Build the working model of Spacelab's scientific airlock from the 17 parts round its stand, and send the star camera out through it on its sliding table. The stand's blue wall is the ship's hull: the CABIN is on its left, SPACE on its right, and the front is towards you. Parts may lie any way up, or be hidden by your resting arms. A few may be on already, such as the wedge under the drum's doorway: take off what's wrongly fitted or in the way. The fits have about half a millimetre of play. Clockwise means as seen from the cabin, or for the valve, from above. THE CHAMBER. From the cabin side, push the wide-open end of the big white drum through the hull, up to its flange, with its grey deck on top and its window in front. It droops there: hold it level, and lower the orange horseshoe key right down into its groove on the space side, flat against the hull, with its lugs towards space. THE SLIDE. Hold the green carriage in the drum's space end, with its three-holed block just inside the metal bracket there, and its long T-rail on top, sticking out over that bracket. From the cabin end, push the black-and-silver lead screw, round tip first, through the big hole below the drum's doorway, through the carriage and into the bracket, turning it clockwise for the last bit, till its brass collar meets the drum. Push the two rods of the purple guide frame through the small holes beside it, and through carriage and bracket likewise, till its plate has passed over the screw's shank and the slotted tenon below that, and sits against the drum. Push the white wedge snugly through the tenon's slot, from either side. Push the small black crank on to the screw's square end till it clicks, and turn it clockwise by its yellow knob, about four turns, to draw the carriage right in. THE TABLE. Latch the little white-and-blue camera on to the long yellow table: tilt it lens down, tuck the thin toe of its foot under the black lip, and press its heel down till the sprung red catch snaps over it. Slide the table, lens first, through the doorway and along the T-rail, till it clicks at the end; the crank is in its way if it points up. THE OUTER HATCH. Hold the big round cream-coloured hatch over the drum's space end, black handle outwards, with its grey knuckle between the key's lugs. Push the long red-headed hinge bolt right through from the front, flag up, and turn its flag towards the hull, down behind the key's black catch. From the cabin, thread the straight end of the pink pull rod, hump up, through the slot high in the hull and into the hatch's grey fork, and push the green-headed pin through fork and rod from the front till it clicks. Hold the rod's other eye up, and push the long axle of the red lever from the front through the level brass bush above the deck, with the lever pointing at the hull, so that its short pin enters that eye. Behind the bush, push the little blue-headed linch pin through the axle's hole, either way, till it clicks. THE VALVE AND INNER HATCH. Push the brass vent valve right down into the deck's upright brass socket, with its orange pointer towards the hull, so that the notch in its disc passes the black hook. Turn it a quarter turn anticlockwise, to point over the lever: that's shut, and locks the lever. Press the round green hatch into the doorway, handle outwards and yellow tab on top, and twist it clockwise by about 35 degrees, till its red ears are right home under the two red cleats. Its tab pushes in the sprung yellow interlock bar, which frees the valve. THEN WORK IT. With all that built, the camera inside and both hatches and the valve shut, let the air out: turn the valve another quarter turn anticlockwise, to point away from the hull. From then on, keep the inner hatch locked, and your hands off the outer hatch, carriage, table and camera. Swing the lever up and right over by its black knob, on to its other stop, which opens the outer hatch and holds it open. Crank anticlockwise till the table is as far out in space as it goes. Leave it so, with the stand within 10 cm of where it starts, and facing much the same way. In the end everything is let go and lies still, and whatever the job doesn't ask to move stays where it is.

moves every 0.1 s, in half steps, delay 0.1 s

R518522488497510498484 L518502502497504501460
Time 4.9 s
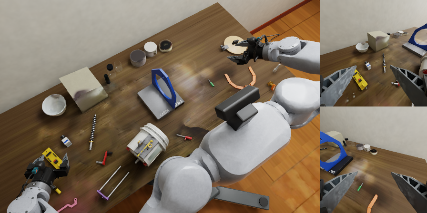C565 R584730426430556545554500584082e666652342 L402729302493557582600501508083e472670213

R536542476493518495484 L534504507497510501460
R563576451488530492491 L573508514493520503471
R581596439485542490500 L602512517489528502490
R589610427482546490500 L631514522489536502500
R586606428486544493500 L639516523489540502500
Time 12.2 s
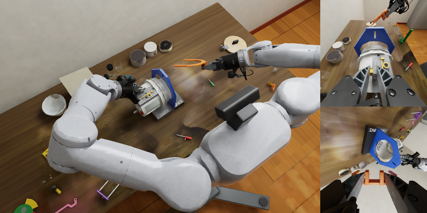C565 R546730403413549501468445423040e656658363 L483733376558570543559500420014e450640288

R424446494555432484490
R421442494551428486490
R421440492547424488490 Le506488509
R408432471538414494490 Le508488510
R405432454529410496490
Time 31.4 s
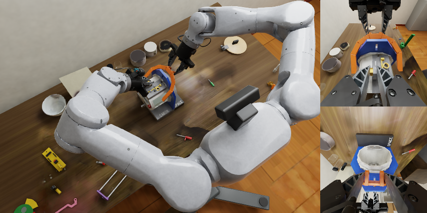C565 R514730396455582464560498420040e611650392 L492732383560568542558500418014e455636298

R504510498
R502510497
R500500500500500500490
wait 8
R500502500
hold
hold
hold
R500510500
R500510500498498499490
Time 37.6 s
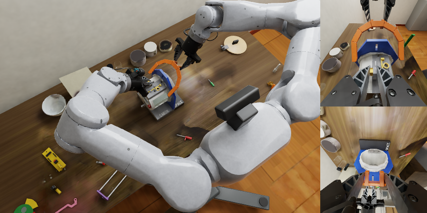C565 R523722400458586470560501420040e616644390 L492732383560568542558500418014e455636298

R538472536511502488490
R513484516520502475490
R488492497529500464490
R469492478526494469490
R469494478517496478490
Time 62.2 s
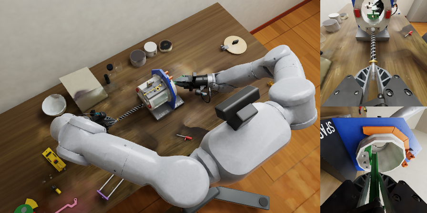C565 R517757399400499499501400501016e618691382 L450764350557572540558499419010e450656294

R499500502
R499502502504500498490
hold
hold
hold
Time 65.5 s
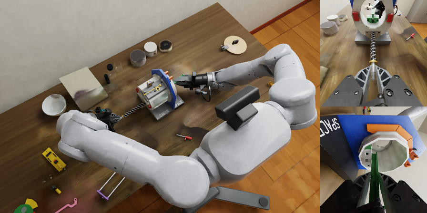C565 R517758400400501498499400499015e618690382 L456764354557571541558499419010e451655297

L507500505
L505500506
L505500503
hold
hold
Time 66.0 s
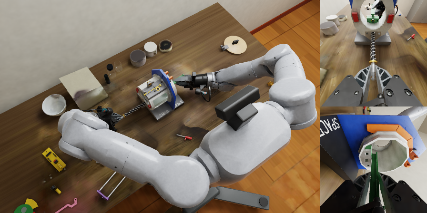C565 R517758400400501498499400499015e617690382 L457764355557571541558499419010e452654298

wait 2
L505500503497498498491
L508500506493498495491
L519500515488500492491
L525500520485500490491
L534500528483502486491
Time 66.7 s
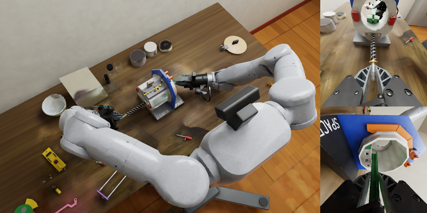C565 R517758400400501498499400499016e617690382 L460764357561571535559489420010e454656301

L537500528478500483491
L540502523476500493490
L522502510486502500491
L507500505e513500516
Le508502510
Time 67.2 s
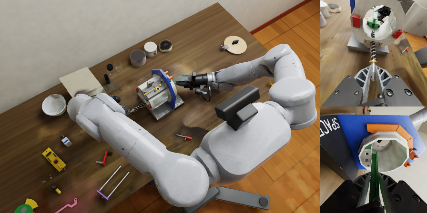C565 R517758400400501498499400499016e617690382 L467764362566570527559474423010e461657312

hold
hold
hold
R502502501 L504500505506502502491
L509500508511502502491
L520502514514502505491
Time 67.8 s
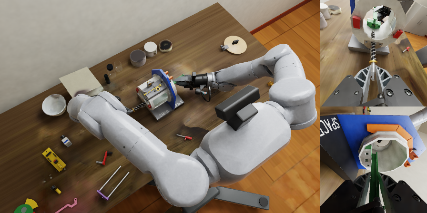C565 R517758400400500498500400499016e617690382 L468764363565570529558478422010e462656314

L527502521517502507491
L525500517511502505491
L518498510
L508498506
L503500502
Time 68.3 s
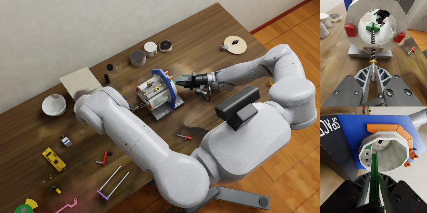C565 R517758400400500498500400499016e617690382 L473764366563570533558487419010e464654316

hold
hold
L503500502502498501491
R501500498499500497490 L505500503
L508498503
L507500505
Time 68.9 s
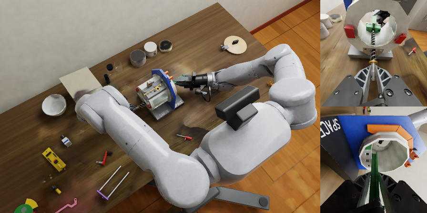C565 R517758400400501498499400500016e618690382 L473764367562570534558487420010e464653316

L505500503
L505500503
L507500505
L507500505
L507500507
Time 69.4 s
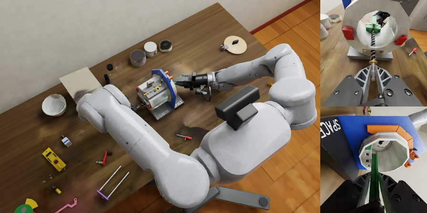C565 R517758400400502498498400499016e618690382 L475764367562570534558488420010e465653317

L509498508e496496495
L508498506e495496494
L508498506
L508500506
L507500505
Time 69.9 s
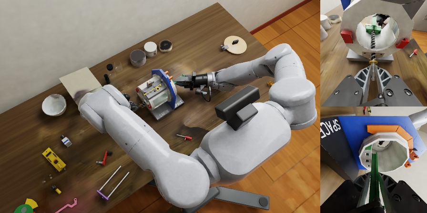C565 R517758400400502498498400499016e618690382 L476764369562570534558488420010e464653317

L505500506
L507500507
L507498507
L505498503
L503498502
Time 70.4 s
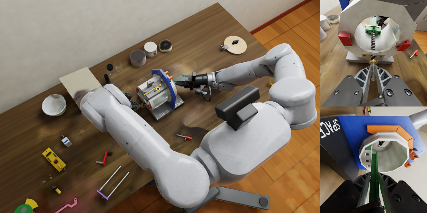C565 R517758400400502498498400499016e618690382 L478764369562570534558487420010e465652317

L502500504
hold
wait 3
L501500503523498516491
L501498503543498532491
L503496499548498536490
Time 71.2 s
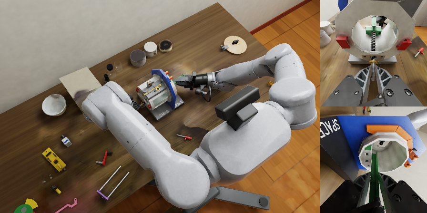C565 R517758400400501498499400499016e618690382 L478765370554570546559508420010e467650319

L503498499550500537491e525482520
L502498497553500539491e498498499
L503496499561498542491
L504494498568498546491
L506494499573500550491e460558470
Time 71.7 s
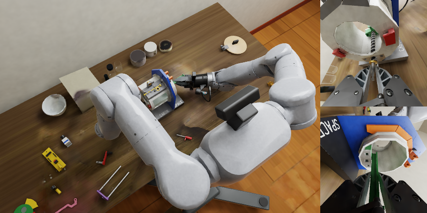C565 R517757400400501498499400499016e618690382 L478765371536561571550551431010e471647322

L507492497554500535491e460548470
R501504498 L500500500500500500490
L500500500500500500490
R502506497 L495494504510506514490
hold
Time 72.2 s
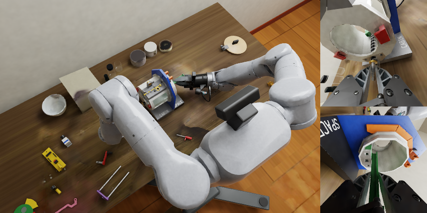C565 R517758400400501498499400499016e618690382 L478765371533559573547557433010e470648322

hold
hold
hold
L497500501500500500514
L499500502500500500508
L500500500500500500505
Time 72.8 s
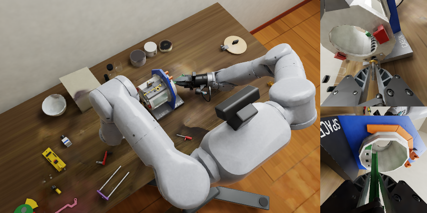C565 R517758400400502498498400499016e618690382 L477764372533559574547557433019e471648322

hold
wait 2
L502502497482500488500
L502502494462500474500
L496492502444500462500e464478463
L494490501429500451500e436506441
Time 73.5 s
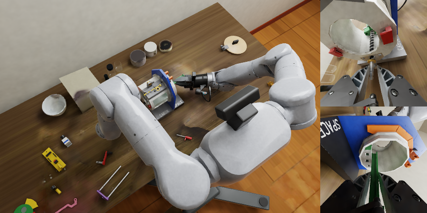C565 R517758400400502498498400499016e618690382 L478766370542569559553534422018e470647321

L496486502430496447500e440532446
L501478503430496442500e454556461
L504472505450496453482e468548473
L504470508471496468482e481532482
L502480508491496484493
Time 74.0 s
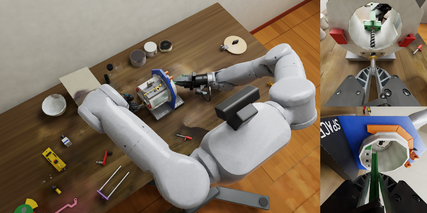C565 R517758400400502498498400499016e618690382 L477766369560574531558487419007e463650315

L503488507502500494493
L502488508504500498493
L503488509526500515493
L503488509547502530493
L508486506552500533493
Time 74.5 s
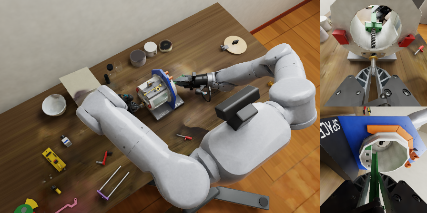C565 R517758400400502498498400499016e618690382 L477766369552574543558507419008e463649315

L509488504552500533493
L511490502554502537493e499492497
L512490503559502538492e483514486
L512488503563500539492
L516490501565500540491
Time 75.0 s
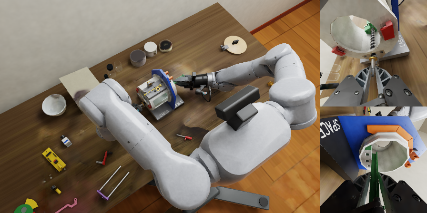C565 R517758400400502498498400499016e618690382 L476765371530561573546558433009e465646316

L516494499542500524491e484546489
L517498497515500503491e488522489
L513498502
L513496502
L513496502
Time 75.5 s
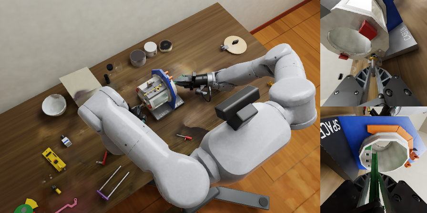C565 R517758400400502498498400499016e618690382 L476764370523550583539574445009e463652315

L513498502
L513498502
L513496502
L513496502499502497514
L513496502499502497508
L511498502501502498505
L504500501
hold
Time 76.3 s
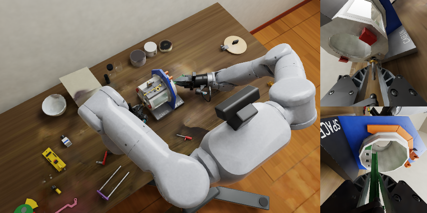C565 R517758400400502498498400499016e618690382 L478764371524550583539573445018e463651315

hold
L500500500488500489500
L498502499475500480500
L493496503452500467500
L493494500434500455500
L493490500425500446500e484478477
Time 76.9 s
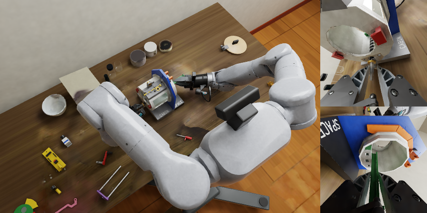C565 R517758400400501498499400499016e618690382 L478765370536566566553544427018e464647315

L497488501417500438500e470520470
L501482503425498439500e469542474
L507472505434498440500e477556484
L509466508455498452482e485546490
L506470509477498470482e492530494
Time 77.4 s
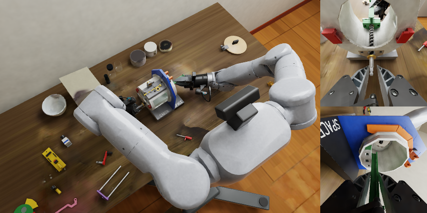C565 R517758400400501498499400499016e618690382 L477766368557575534559491420007e462649313

L503486507495500489493
L503490507501500496493
L503490507502500497493
L504490508524500514493
L504490508547500530493
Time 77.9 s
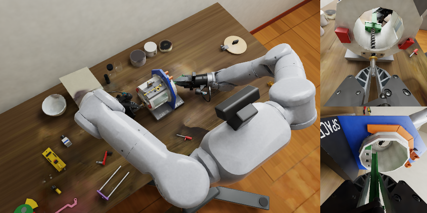C565 R517758400400502498498400499016e618690382 L477766369557574537559495419007e462651313

L509488501551500535493
L511488502551502535493
L511490502554502537493e502492501
L513490502557502537492e488516492
L513490502560500539492
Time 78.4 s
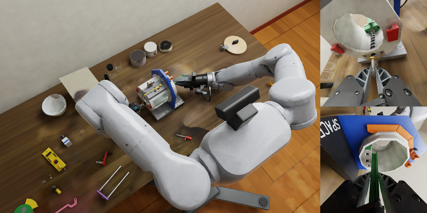C565 R517758400400502498498400499016e618690382 L476765370533566568550548429009e464645315

L514492500560500539491
L516494499537502520491
L517500497510502500491
L513498502
L513496502
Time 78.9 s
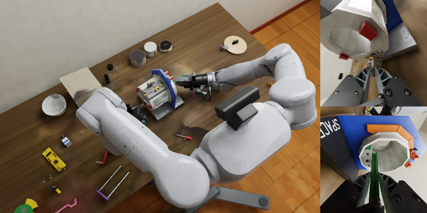C565 R517758400400502498498400499016e618690382 L476764370522550584539574445010e462652314

L513496502
L513498502
L513498502
L513496502
L513496502499502497514
L513496502499502497508
L512498501501502498505
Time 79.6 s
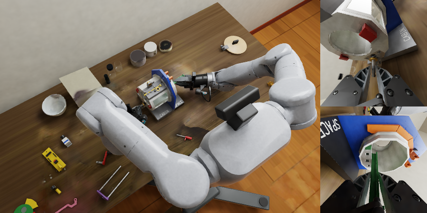C565 R517758400400502498498400499016e618690382 L479764370524550583540573445018e462652314

hold
L497502498
L496500499
L496500499487498491500
L497500498475498480500
L496494502453500466500
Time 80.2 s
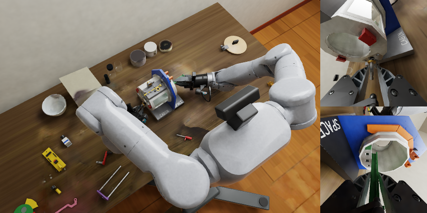C565 R517758400400502498498400499016e618690382 L479764370527556578546564438018e462650314

L496496502435502453500
L496492502425502446500
L498488503418502436500e475522476
L505482506428500439500e473544476
L507474507436498441500e477558484
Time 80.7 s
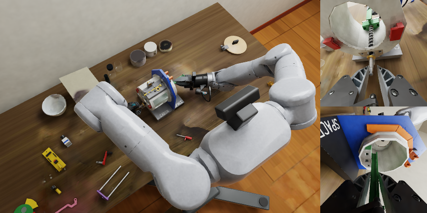C565 R517758400400501498499400499016e618690382 L477768368546576546558513419018e463646314

L510468510457498453482e485546490
L506472512477498470482e492530494
L502488508497500491493
L505492506502500497493
L505492506504500498493
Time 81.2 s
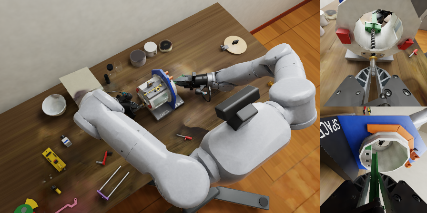C565 R517758400400502498498400499016e618690382 L477765368560573531559486421008e461651312

L504492508524500514493
L506492509546502532493
L511490502551502535493
L511490502551500535493
L513490502553500536493
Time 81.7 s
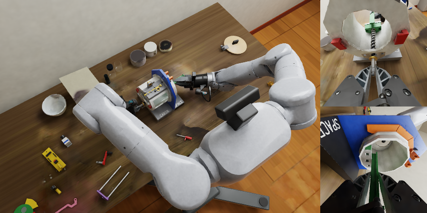C565 R517758400400502498498400499016e618690382 L477765370542571556557527422008e462646313

L514492500556502538492e492516494
L516492501560502539492e480542486
L516492501562500537491
L517496500535500519491
L517500497509500501491
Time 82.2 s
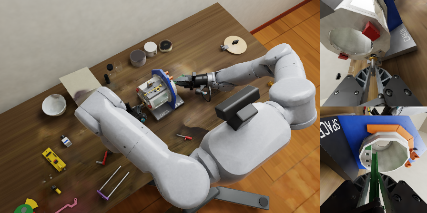C565 R517758400400502498498400499016e618690382 L477764370522551583540573445010e462651313

L512498501
L512498501
L512496501
L511496502
L512498501
L512498501
L512498501501502496514
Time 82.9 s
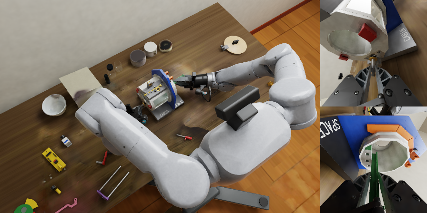C565 R517758400400502498498400499016e618690382 L477764370521551584540574445009e462652313

L511496502501502496508
L509498501501502498505
hold
hold
hold
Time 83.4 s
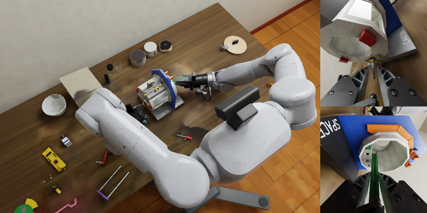C565 R517758400400502498498400499016e618690382 L479764370523550584540573445018e462651313

L500500500487500491500
L500500500474500482500
L495494504453500466500
L495494504436500451500
L495492504427502447500
L498490503418502439500e479524481
